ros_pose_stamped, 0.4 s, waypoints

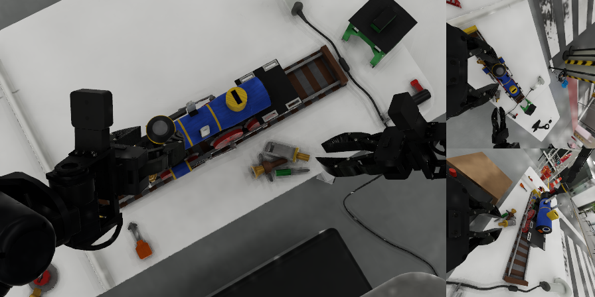R 293 -243 64, 47 58 -66, 51 -80 -33, 32. L 444 18 242, 29 -51 -81, -63 -74 24, 64. Camera 216 34 1101, 18 -11 -98, -52 -86 0
right_pose: {position: {x: 0.2931, y: -0.2434, z: 0.0640}, orientation: {x: -0.892, y: -0.193, z: -0.321, w: 0.255}}
right_gripper: {position: 0.0316}
left_pose: {position: {x: 0.4444, y: 0.0177, z: 0.2422}, orientation: {x: 0.903, y: -0.296, z: 0.231, w: 0.208}}
left_gripper: {position: 0.0638}

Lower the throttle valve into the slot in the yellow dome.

right_pose: {position: {x: 0.2927, y: -0.2444, z: 0.0521}, orientation: {x: -0.864, y: -0.253, z: -0.361, w: 0.243}}
right_gripper: {position: 0.0310}
left_pose: {position: {x: 0.4477, y: 0.0211, z: 0.2397}, orientation: {x: 0.878, y: -0.366, z: 0.244, w: 0.191}}
